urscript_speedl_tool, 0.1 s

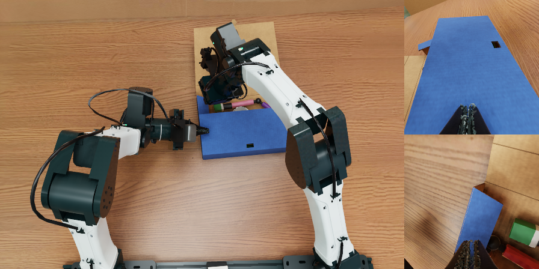R 8 819 412, -43 90 1, 84 39 38, 0. L -2 823 325, 96 28 7, -3 35 -94, 0. Camera 895, -1 93 36, 100 1 0

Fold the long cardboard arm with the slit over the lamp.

speedl(in_tool([0.004, -0.001, 0.002, -0.01, 0.03, -0.02]), a=5) # right
rq_move(255) # right
speedl(in_tool([-0.025, 0.011, 0.004, -0.03, -0.07, 0.01]), a=5) # left
rq_move(254) # left
